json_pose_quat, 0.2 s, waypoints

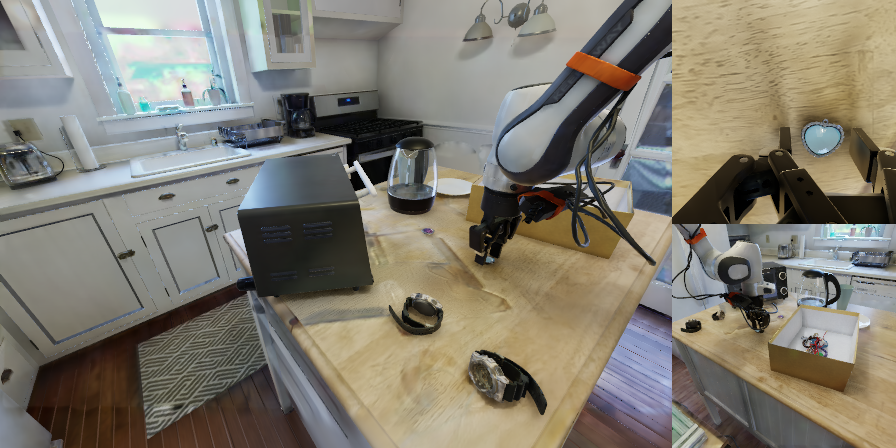R 492 -105 14, 1 0 -100, 19 98 0, 48. Camera 302 467 382, 71 -53 -47, -63 -78 -6
{"arm": {"position": [0.492, -0.105, 0.014], "rotation": [0.006, 0.094, 0.996, 0.001], "gripper": 0.048}}

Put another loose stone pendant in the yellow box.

{"arm": {"position": [0.491, -0.103, 0.013], "rotation": [-0.001, 0.097, 0.995, 0.001], "gripper": 0.047}}
